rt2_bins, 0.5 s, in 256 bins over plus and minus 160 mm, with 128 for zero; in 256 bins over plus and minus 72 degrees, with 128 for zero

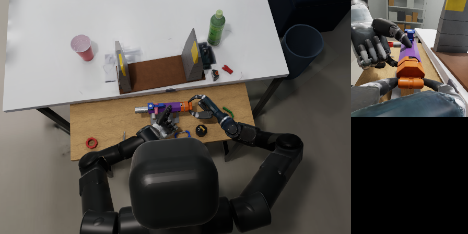R 444 -105 63, 6 99 -11, 99 -5 9, 31, tips -19 94 157, -25 148 172, -25 101 110, -42 106 103, -57 111 98. L 445 -22 66, 85 -53 0, 3 4 -100, 41, tips 7 90 166, 4 142 182, 26 102 112, 42 102 104, 58 110 101. Camera 7 -12 1219, 32 -2 -95, -11 -99 -1

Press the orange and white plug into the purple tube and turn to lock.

0 128 129 130 129 129 129 85 128 127 128 128 133 129 128 128 128 128 128 128 128 128 128 126 126 127 128 128 127 62 128 127 128 128 132 129 128 128 128 128 128 128 128 128 128
